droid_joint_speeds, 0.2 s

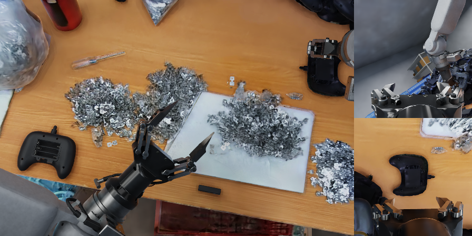R joints 57 53 -115 75 -39 36 -17, 672 -293 82, 42 2 -91, -7 100 -1, 87. L joints 161 48 -78 -129 -20 -3 -79, 417 -27 240, 77 -56 31, -35 -77 -53, 88. Camera 164 -43 1038, 30 5 -95, 18 -98 0

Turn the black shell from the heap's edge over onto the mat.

[-0.07, -0.01, -0.02, 0.02, -0.03, -0.11, 0.02, 0.00, 0.00, 0.00, 0.00, 0.00, 0.00, 0.00, 0.00, 0.00]
